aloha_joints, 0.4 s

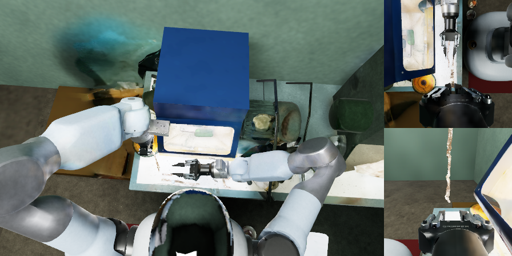R joints -161 -57 69 96 60 36 -5, 315 90 121, 1 95 -31, 100 -1 0, 34. L joints -108 -71 133 -125 -85 24 44, 313 161 360, 0 -4 -100, -100 1 0, 10. Camera 17 8 1299, 39 1 -92, 7 -100 2
[-1.882, -1.232, 2.319, -2.184, -1.480, 0.413, 0.775, 0.10, -2.805, -0.996, 1.205, 1.683, 1.053, 0.635, -0.081, 0.33]

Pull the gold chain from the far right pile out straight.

[-1.882, -1.232, 2.320, -2.184, -1.480, 0.413, 0.775, 0.04, -2.805, -0.996, 1.205, 1.683, 1.053, 0.635, -0.081, 0.33]
